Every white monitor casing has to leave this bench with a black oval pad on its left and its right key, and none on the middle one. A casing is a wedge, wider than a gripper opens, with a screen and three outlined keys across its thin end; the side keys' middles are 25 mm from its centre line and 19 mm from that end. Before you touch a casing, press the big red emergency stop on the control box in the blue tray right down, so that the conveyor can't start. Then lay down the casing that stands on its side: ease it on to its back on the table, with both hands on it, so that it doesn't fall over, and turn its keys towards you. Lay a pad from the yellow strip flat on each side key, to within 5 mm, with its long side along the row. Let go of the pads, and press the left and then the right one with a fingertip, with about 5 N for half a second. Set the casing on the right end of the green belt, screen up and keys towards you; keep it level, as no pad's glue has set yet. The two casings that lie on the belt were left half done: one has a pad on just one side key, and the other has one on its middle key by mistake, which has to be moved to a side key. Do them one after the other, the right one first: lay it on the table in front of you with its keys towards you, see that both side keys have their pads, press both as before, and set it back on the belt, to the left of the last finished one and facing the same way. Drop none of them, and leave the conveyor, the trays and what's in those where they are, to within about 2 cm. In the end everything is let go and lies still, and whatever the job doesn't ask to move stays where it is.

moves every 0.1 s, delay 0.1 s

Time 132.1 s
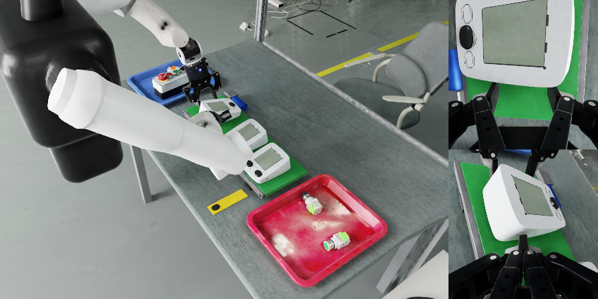C544 R500703491519560578588455514000e501640392 L489704517526596486583486555063e426613530

R496494505 L503497489497501499500
R496494505 L504497489497501499500
R496494505 L504498489497501499500
R496494505 L504498489497501499500
R496494505 L504498489497501499500
R496494505 L504498489497501499500
R496494505 L504498489497501499500
R496494505 L504498489497502499500
R496494505 L504498489497502499500
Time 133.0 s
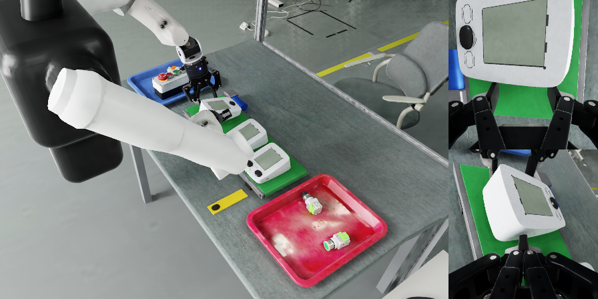C544 R500702491519560578588455514000e501640391 L489704517526595486582486555063e425612530

R495494505 L503498489
R495494505 L503498489
R483494497 L491498481
R471494489 L478498473
R464496485 L471498469497501500500
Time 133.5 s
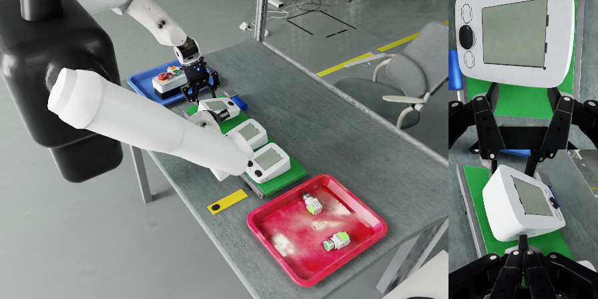C544 R498702489519560578588454513000e501640390 L487703515527595486582485555063e423612531

R463496484 L471498468497501500500
R471496489 L479499473496502500500
R470496490501497501500 L479499474496502500500
R466495487 L475498471497502499500
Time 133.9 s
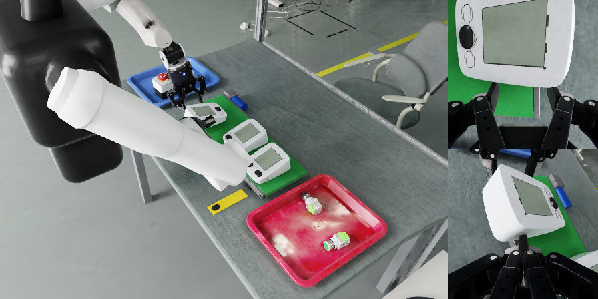C544 R487702482519560578588454514000e500643386 L476703508526596486582485555063e416611535

R470495490502498501500 L478498474497502499500
R472495489502497501500e493509491 L479498473497501499500
R470495485502496501500e493509488 L477497469497500499500
R473496488502497502500 L480498471496501500500
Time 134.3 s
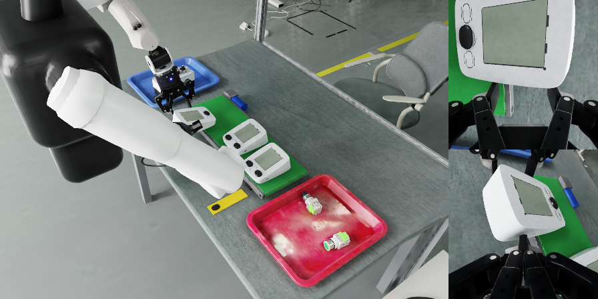C544 R477702475519560578587453515000e498645382 L466703501527595487582485556063e411612537

R481496486502494501500 L486497468496497500500e492514498
R485495480502490501500 L487497460497493499500e495520496
R488495485502491501500 L492497466496496498500
R495495488502490501500 L500496468496496498500
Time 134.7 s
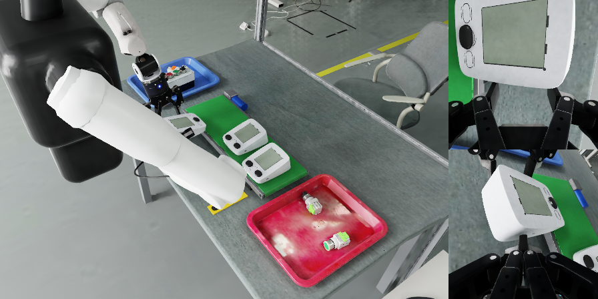C544 R471702467513560579587454521000e499645376 L458704492526596489577486562063e407617536

R500494485502487501500 L504495464497492498500
R504495482501486500500 L507495460496491498500
R506495483501486500500 L509495461496491497500
R506494484502486501500 L511495462497491497500
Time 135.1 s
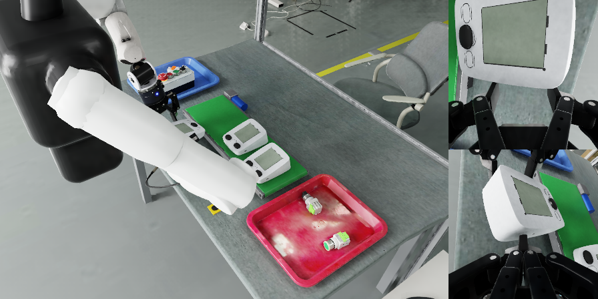C544 R474703460500560580582454534000e505639369 L457704483527596493567486573063e410623533

R506494484502487501500 L511495463497491497500
R507496484501487501500 L512494463497490496500
R506496484501486501500 L512494464497490496500
R506501484501487501500 L512498466497492496500
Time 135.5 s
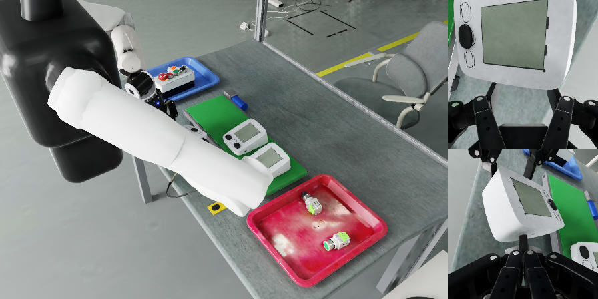C544 R479702453486559579575454548000e509631362 L458704472528596499553486584063e416631526

R505506486501488501500 L512503469497493496500
R500513493501493501500e497504497 L510510479498497497500e498524482
R495517499e493513501 L508515487498500497500e490521487
R489517502 L503518491498500498500
